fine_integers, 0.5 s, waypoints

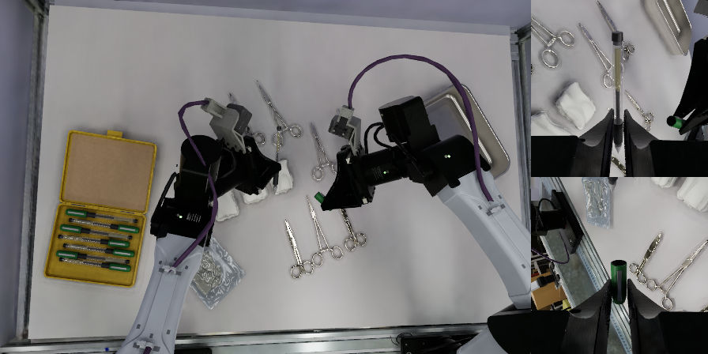R 330 -8 150, -21 78 -59, 45 -46 -77, 13. L 399 94 143, 50 -76 -41, -33 -61 72, 8. Camera 303 199 850, 10 -13 -99, -1 -99 13
33029,-792,14954,-21096,-6327,-371,1335,39907,9440,14300,20863,-844,7797,761

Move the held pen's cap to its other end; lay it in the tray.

33029,-792,14954,-21100,-6317,-355,0,39377,9802,15033,18967,-13992,14367,0
